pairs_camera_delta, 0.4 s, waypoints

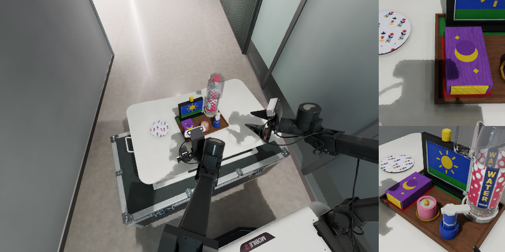R 243 -25 658, -84 -20 50, 47 -73 50, 60. L 10 70 691, -33 -35 88, 92 -33 22, 61. Camera 709, 0 -56 -83

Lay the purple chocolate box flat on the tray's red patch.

R: position x=+0 y=+0 z=+0 rotation rx=+0.2 ry=+0.1 rz=-0.1 grip=+1 | L: position x=-3 y=+3 z=-8 rotation rx=-0.7 ry=-0.3 rz=-0.1 grip=-1
